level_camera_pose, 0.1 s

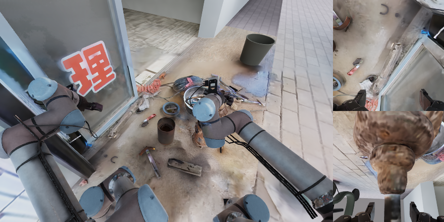R 305 481 552, 55 38 75, -81 0 59, 60. L -381 562 496, 2 87 49, -100 1 3, 87. Camera 981, 2 75 66, 100 -3 0
R576620388555538575419500559060 L405641374502587549400501503087

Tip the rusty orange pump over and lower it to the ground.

R579622392554538575419500558052
